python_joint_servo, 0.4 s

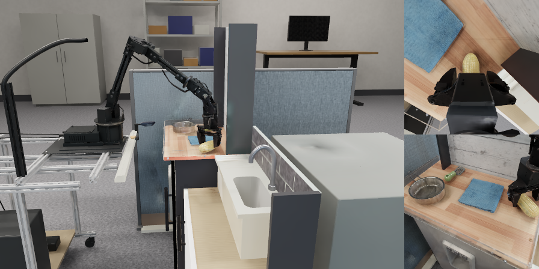R joints -17 24 12 3 50 -66, 345 -105 29, 7 0 -100, 71 -70 5, 55. Camera 223 -1130 369, 9 95 -29, 100 -9 0
arm.servo_j([-0.293, 0.419, 0.203, 0.060, 0.866, -1.149])
arm.gripper.move(0.055)

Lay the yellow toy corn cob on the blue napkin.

arm.servo_j([-0.296, 0.441, 0.210, 0.071, 0.858, -1.169])
arm.gripper.move(0.038)
